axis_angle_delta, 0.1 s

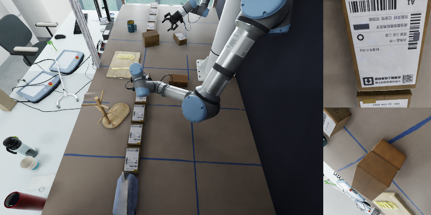R 420 -355 183, 77 25 -58, -58 65 -49, 88. L 571 252 81, 0 -48 -88, 100 -1 0, 87. Camera 408 1111 1003, 1 -57 -82, -100 -3 1

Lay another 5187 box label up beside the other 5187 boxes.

right position: 0.2 -0.8 0.1; rotation: 0.86 0.19 -0.47 3.6; gripper: 8.8
left position: 0.0 0.0 0.0; gripper: 8.8
